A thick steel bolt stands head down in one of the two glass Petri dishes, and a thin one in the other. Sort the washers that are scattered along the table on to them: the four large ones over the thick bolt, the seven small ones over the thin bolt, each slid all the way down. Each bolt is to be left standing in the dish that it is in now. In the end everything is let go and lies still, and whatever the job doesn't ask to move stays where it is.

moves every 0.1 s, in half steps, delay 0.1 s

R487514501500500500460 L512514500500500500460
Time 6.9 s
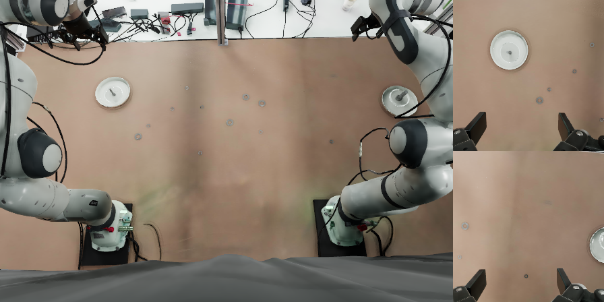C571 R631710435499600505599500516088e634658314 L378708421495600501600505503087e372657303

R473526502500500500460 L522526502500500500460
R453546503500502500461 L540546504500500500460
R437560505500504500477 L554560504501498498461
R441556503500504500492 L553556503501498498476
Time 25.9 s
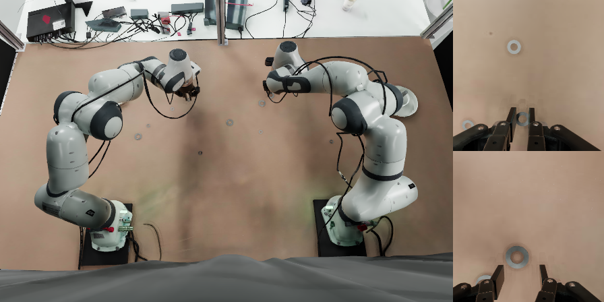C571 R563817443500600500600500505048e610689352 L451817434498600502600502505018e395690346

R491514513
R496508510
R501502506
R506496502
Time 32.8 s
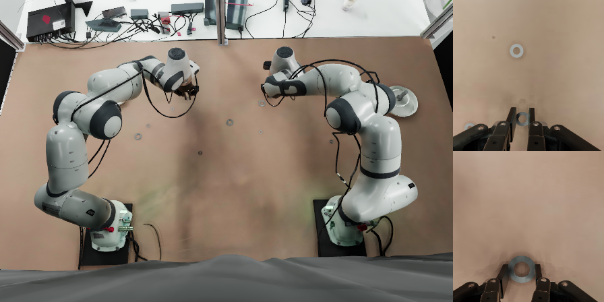C571 R562826443500600501600500503036e608694355 L449817436499600502600501505018e394690347

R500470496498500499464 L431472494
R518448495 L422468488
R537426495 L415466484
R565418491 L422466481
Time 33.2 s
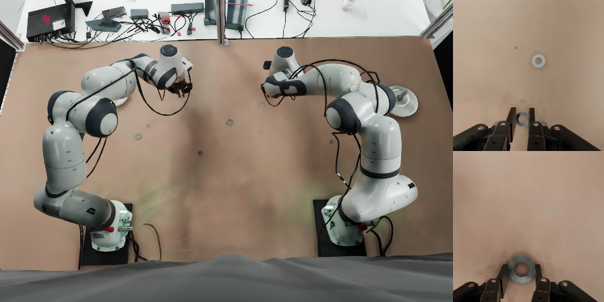C571 R562825444500600501600500503036e609693354 L440815439498600502600502505018e391689347

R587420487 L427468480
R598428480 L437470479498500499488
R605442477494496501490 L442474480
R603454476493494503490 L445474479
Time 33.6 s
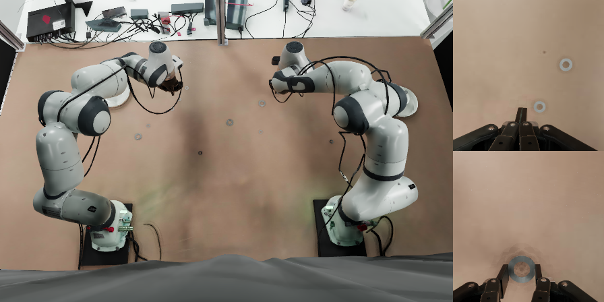C571 R573818445501600502600499501036e613687352 L430813440498600501600502505000e386686346

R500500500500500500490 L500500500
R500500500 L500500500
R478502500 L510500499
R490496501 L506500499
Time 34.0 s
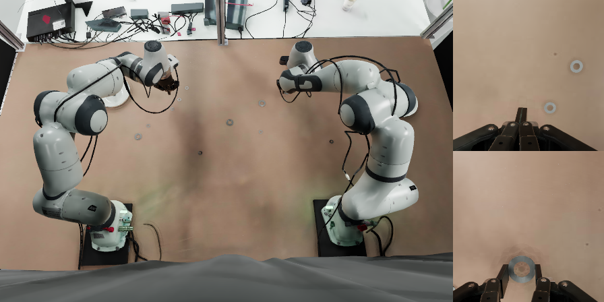C571 R580818444502600502600498501036e616685351 L427812440498600501600502505000e385685346

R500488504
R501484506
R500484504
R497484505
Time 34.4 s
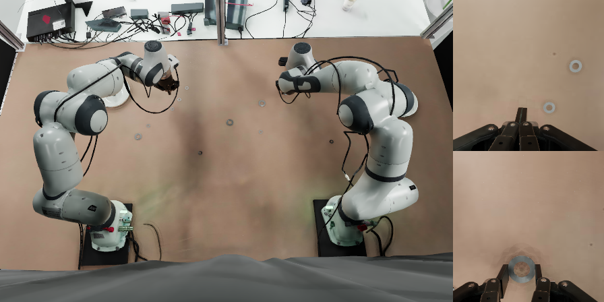C571 R580818444502600502600498501036e615685351 L427812440498600501600502505000e385685346

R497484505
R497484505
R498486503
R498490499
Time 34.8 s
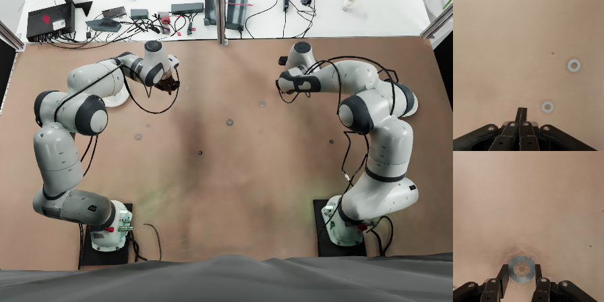C571 R580817445502600503600498501036e615685351 L427812440499600500600501505000e385685346

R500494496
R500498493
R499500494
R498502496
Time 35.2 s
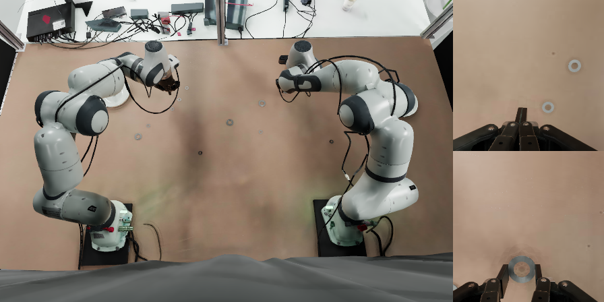C571 R580816445502600503600498501036e615685351 L427813440498600501600502505000e385685346

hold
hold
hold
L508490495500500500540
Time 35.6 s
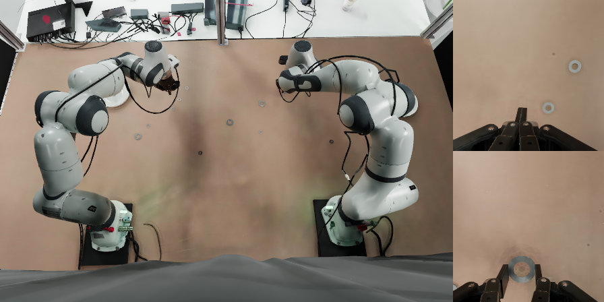C571 R580816445502600502600498501036e615684351 L427813440498600501600501505000e386685346

L516478494500500500540
L530458491500500500540
L539442484499500502540
L543428477498500503533
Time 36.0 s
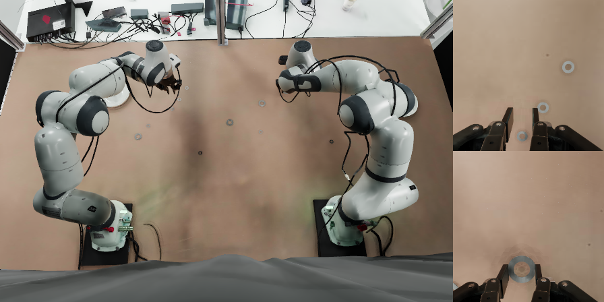C571 R580816444502600502600498501036e615684351 L431810441499600502600501504040e387685345

L542422472498498503520
L534428472498496503508
L524440473498494503500
L512460477496494502500
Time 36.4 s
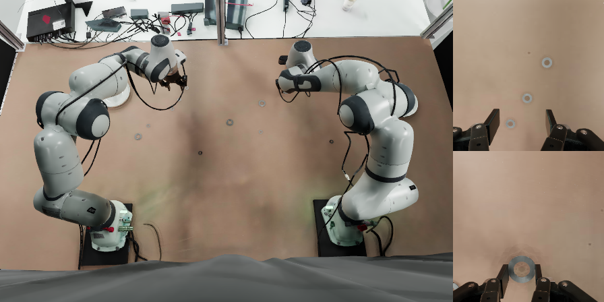C571 R579816444502600502600498500036e615684351 L438801439499600502600501502060e388682342

L501476479497494501500
L496488483497492501500
L494492484497494501500
L494492484496494502500
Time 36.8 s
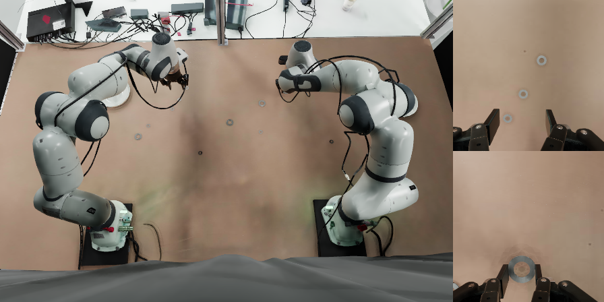C571 R579816444502600502600498500036e615684351 L439799439499600502600501502060e389681341

L494492484496494502500
L494492487497494501500
L495490490
L493492493
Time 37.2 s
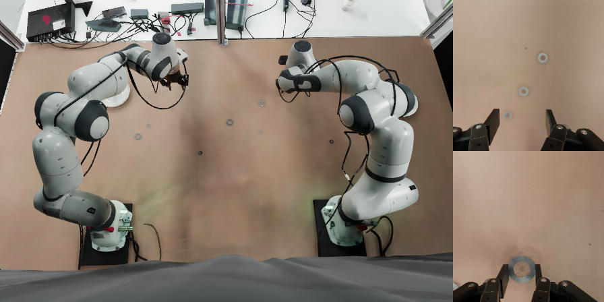C571 R579816444502600502600498501036e615684351 L439798437499600501600501505060e389681341

L493496493
L494500494
L498502496
hold
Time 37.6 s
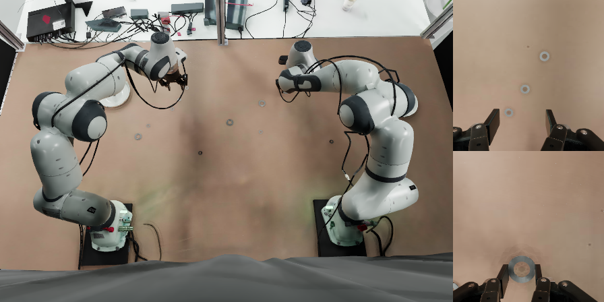C571 R580816444502600502600498501036e615684351 L438798436499600500600501505060e388680340

hold
L500500504
L500500504
L500500504
L500500504
L500500504
L500500504
L500500504
L497530508502500501471
